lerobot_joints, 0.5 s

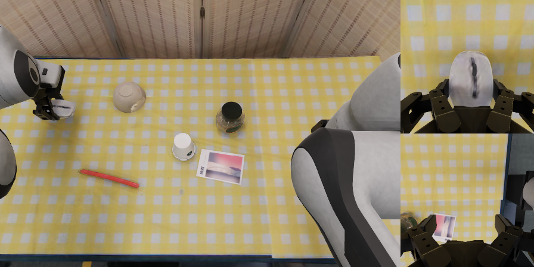R joints -1 -40 1 -154 0 113 44, 325 -249 294, -3 -1 -100, -100 -1 3, 85. L joints 11 31 9 -110 -7 139 68, 586 456 70, -2 -1 -100, -100 -2 2, 60. Camera 161 -15 851, 40 1 -92, 2 -100 0
{"right_j1.pos": -0.7, "right_j2.pos": -39.5, "right_j3.pos": 1.1, "right_j4.pos": -154.2, "right_j5.pos": 0.5, "right_j6.pos": 112.6, "right_j7.pos": 44.3, "right_grip.pos": 100, "left_j1.pos": 10.6, "left_j2.pos": 31.0, "left_j3.pos": 9.0, "left_j4.pos": -110.0, "left_j5.pos": -7.2, "left_j6.pos": 139.2, "left_j7.pos": 68.0, "left_grip.pos": 70}

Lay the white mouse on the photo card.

{"right_j1.pos": -0.7, "right_j2.pos": -39.5, "right_j3.pos": 1.1, "right_j4.pos": -154.2, "right_j5.pos": 0.5, "right_j6.pos": 112.6, "right_j7.pos": 44.3, "right_grip.pos": 100, "left_j1.pos": 6.5, "left_j2.pos": 19.2, "left_j3.pos": 9.2, "left_j4.pos": -118.0, "left_j5.pos": -4.3, "left_j6.pos": 136.8, "left_j7.pos": 61.9, "left_grip.pos": 30}
